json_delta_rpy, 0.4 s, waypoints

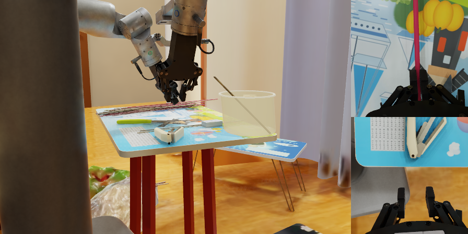R 247 -77 122, 7 42 -90, 99 -15 0, 25. L 408 214 60, 49 2 -87, 4 -100 0, 4. Camera -93 -672 205, 49 85 -19, 87 -50 -1

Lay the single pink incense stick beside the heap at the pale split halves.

{"right": {"position": {"x": -0.1, "y": -0.1, "z": 0.2}, "rotation": {"roll": 0.1, "pitch": 0.0, "yaw": 0.1}, "grip": 0.37}, "left": {"position": {"x": -2.4, "y": -75.8, "z": -0.7}, "rotation": {"roll": 0.0, "pitch": -0.2, "yaw": -7.3}, "grip": 0.00}}
